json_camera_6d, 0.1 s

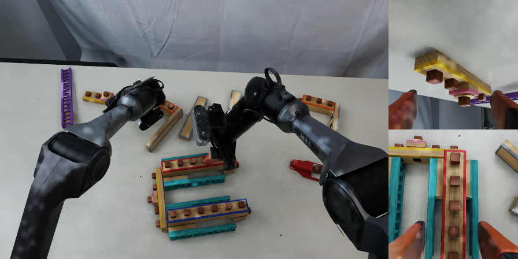R 27 49 727, -48 52 70, -15 -84 52, 44. L -213 -86 903, -50 -2 86, -72 57 -40, 67. Camera 758, 0 -55 -83
{"right": {"position": [0.027, 0.049, 0.727], "rotation": [-0.865, -0.147, -0.479, -0.147, -0.839, 0.524], "gripper": 0.044}, "left": {"position": [-0.213, -0.086, 0.903], "rotation": [0.481, 0.824, 0.298, -0.718, 0.566, -0.405], "gripper": 0.067}}

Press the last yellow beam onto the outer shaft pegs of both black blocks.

{"right": {"position": [0.027, 0.049, 0.727], "rotation": [-0.865, -0.146, -0.479, -0.148, -0.839, 0.524], "gripper": 0.046}, "left": {"position": [-0.218, -0.090, 0.914], "rotation": [0.487, 0.819, 0.302, -0.719, 0.573, -0.394], "gripper": 0.068}}
